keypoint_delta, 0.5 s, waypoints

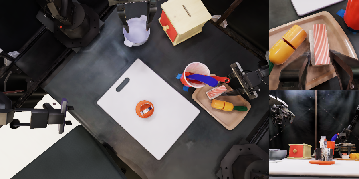R 346 679 85, -70 63 -34, -45 -1 89, 35. L 0 478 255, 5 84 -55, -99 -2 -12, 52. Camera 705, -2 99 13, 100 2 0

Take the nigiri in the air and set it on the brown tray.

R495507497482497531513498468 L500500500495500499504500500
